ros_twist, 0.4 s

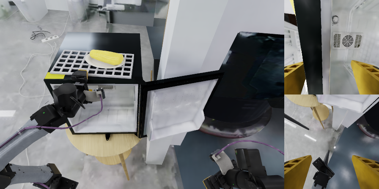R 188 -298 288, 33 30 -90, 74 -67 4, 91. L 348 323 444, 98 13 -13, -12 -10 -99, 93. Camera -114 -39 991, 65 15 -75, 29 -96 6

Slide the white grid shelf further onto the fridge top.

right_twist: {linear: {x: 0.000, y: 0.000, z: 0.000}, angular: {x: 0.00, y: 0.00, z: 0.00}}
right_gripper: {position: 0.092}
left_twist: {linear: {x: 0.050, y: 0.022, z: 0.002}, angular: {x: 0.00, y: -0.01, z: 0.02}}
left_gripper: {position: 0.093}
